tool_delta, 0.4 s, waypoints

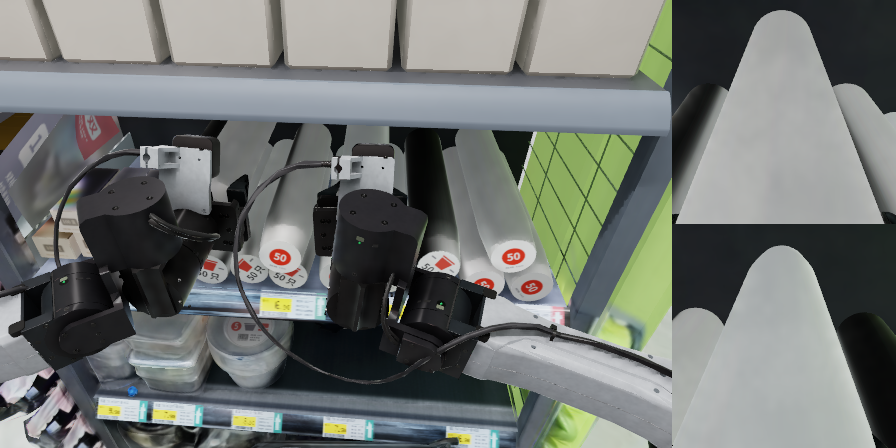R 33 308 473, 7 -3 100, 100 -2 -7, 51. L -146 305 485, 12 -2 99, 99 2 -11, 61. Camera 469, 0 61 79, 100 0 0

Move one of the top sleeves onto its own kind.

R516504486498501500480 L511497492502500499469
